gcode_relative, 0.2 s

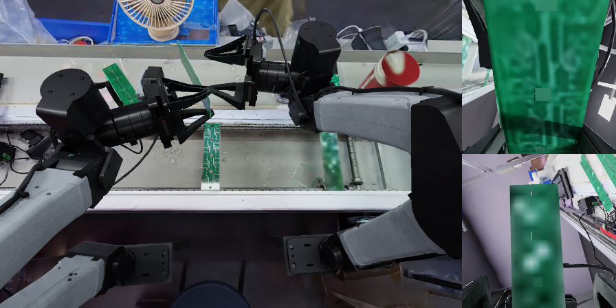R 355 16 301, 19 98 -7, -32 -1 -95, 75. L 272 34 328, 31 -95 -8, 32 2 95, 47. Camera 65 10 684, 30 -5 -95, -5 -100 3

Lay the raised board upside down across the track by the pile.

T1 G91 G1 X3.0 Y12.2 Z1.1 A0.5 B-0.3 C0.8 S75.6
T2 G91 G1 X-0.2 Y0.1 Z0.5 A-0.1 B-0.1 C0.0 S36.1
